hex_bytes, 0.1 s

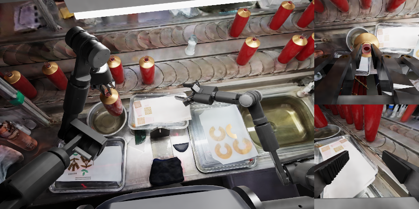R 113 887 513, -70 56 44, 52 -2 85, 75. L -203 716 414, 0 99 11, 100 0 7, 21. Camera 1171, 0 90 44, 100 0 0

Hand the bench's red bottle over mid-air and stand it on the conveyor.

8416E48BC8878D578C0008429557FC7F2818871FFF
